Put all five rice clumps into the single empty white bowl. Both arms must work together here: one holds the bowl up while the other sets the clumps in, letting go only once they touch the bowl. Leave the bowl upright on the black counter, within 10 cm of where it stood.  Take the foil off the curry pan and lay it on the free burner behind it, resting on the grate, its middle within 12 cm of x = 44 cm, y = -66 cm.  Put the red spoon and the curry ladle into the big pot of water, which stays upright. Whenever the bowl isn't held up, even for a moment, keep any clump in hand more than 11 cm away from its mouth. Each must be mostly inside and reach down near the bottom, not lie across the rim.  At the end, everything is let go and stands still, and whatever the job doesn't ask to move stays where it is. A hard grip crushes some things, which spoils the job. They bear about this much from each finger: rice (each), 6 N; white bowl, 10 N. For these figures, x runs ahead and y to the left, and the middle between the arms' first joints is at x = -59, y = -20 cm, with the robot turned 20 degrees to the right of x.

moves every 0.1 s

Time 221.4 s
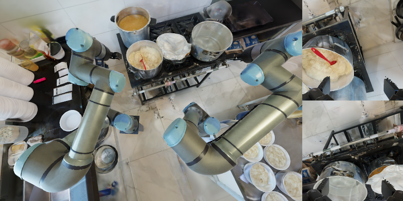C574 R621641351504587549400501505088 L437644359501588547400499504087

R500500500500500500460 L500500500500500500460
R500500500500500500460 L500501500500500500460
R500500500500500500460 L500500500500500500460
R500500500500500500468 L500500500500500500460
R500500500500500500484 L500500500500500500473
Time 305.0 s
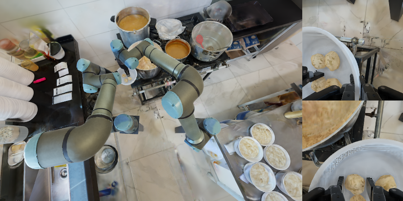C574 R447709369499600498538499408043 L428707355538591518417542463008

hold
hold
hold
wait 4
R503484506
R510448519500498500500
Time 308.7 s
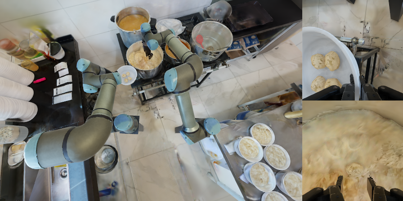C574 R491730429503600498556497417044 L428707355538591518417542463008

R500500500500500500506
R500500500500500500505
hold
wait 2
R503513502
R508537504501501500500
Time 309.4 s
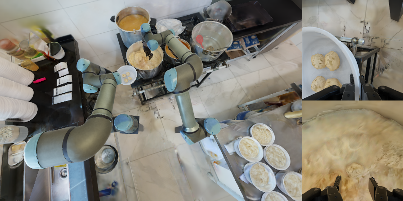C574 R491733429503600498556497417049 L428707355538591518417542463008

R511547504
R509531503
R504509502
hold
hold
hold
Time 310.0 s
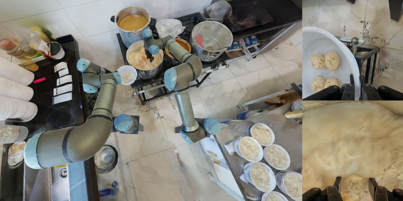C574 R493743430503600499555497416049 L428707355538591518417542463008

R500500500500501499482
R500500500500501499482
R500500500500501499483
hold
hold
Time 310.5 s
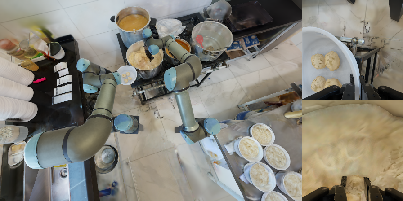C574 R494743430504600499554497416031 L428707355538591518417542463008

hold
R489486490
R462449462500503501500
R432399423500506502500
R446414437501506502500
R445403417501506502500
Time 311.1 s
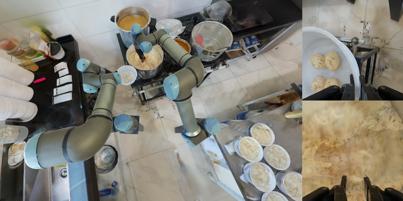C574 R476718410502600498550497413031 L428707355538591518417542463008

R450397400501507502500
R456408409500506502500
R473426422500506501500
R486452447500504501500
R487457454501503501500
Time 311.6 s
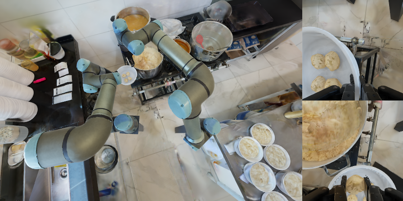C574 R460684374501600498542498409031 L428707355538591518417542463008

R497486488
hold
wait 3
R497517499
R491557493500502500500
R489594484500504501500
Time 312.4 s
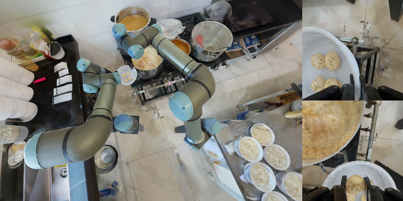C574 R458687371500600499541499409031 L428707355538591518417542463008

R493590481499504501500
R498549487
R500514496
hold
hold
hold
hold
R500501500
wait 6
R500501500
R500502500
R500502500
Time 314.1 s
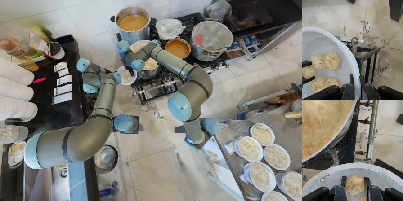C574 R456709366499600498538499407031 L428707355538591518417542463008

hold
hold
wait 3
R500500500500500500510
R500500500500500500510
R500500500500500500510
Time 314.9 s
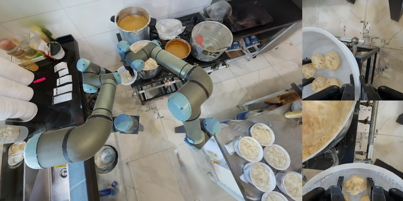C574 R456710366499600498538499407041 L428707355538591518417542463009

hold
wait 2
R498490501
R495465502
R492434502
R492413499
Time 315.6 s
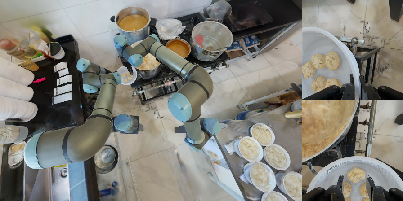C574 R455696367499600497538498407041 L428707355538591518417542463008

R495414495
R498437494
R500468496
R500489498
R499496499
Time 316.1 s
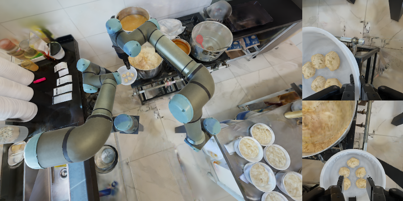C574 R454677365499600498538498407041 L428707355538591518417542463008

R499497500
R499498500
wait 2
L496500500500499500500
L486502499500495500500
L471504498500489500500
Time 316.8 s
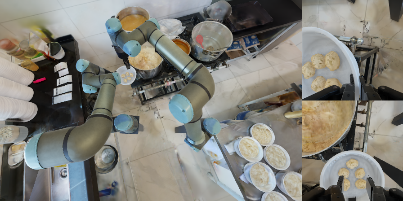C574 R454676365499600498538499407041 L427708354537591518417542462008

L454506496501483500500
L439509490500479500500
L427512483500475500500
L418513474500471500500
L410513465500467501500
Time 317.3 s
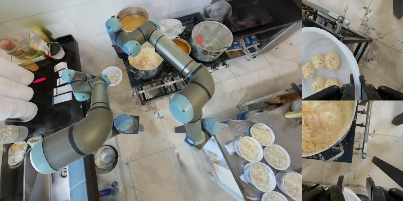C574 R454676365499600498538499407041 L395712348527591532438542434008

L407515451500465501500
L407517439499464500500
L410517427500463500500
L417518416500463500500
L425517407500463501500
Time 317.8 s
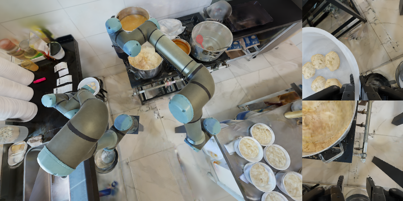C574 R454676365499600498538499407041 L355719318505591541483541411008

L437518401500464500500
L448517400500465500500
L460516402500468500500
L472514408500471500500
L482513417500475500500
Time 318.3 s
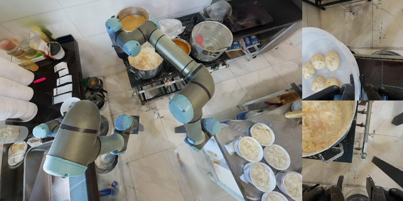C574 R454676365499600498538499407041 L335726275484591538529541414008

L488510432500479501500
L494508449500485500500
L498505468500491500500
L500503486500496500500
L499500497
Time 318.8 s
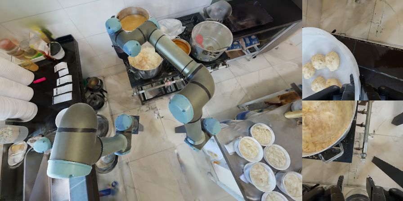C574 R454676365499600498538499407041 L332729257477591535544542420008

hold
hold
hold
L498514497
L495538492501501500500
L496548490
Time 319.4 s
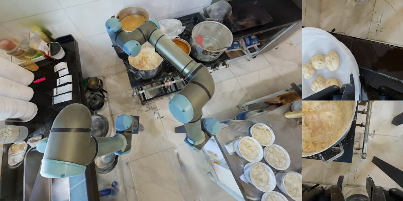C574 R454676365499600498538499407041 L331736256477591535543542420008

L498533494
L500510498
hold
hold
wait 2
L500499500500500500522
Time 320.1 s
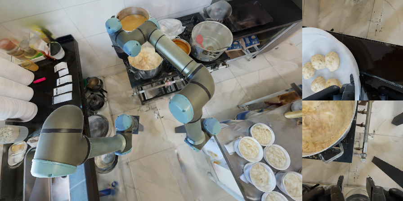C574 R454676365499600498538499407041 L331741255477591536543542420008

L500499500500500500522
L500499500500500500521
L500500500500500500508
hold
hold
L499495497
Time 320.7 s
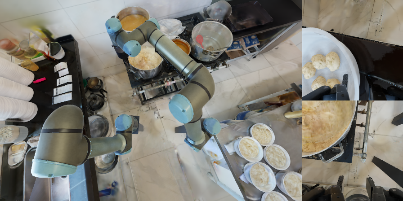C574 R454676365499600498538499407041 L331741255478591536543542420030

L497482490
L495466480
L496454474
L499454474
L502466482
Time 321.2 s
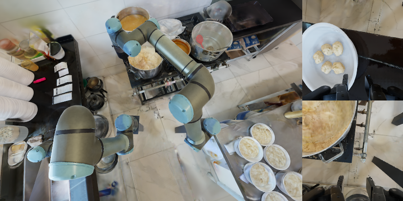C574 R454676365499600498538499407041 L330726246478591536543542420030

L502483491
L501496498
hold
hold
hold
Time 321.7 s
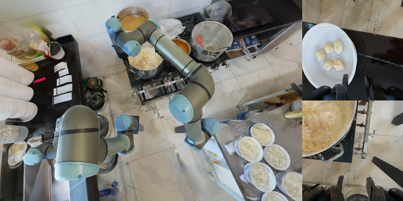C574 R454676365499600498538499407041 L330723245478591536543542420030

hold
hold
hold
hold
hold
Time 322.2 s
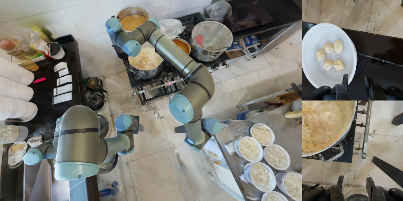C574 R454676365499600498538499407041 L330723245478591536543542420030

hold
hold
hold
hold
hold
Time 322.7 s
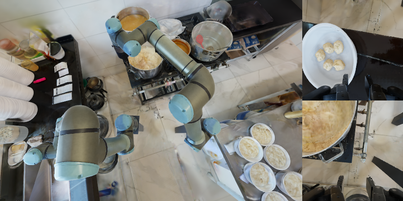C574 R454676365499600498538499407041 L330723245478591536543542420030

done
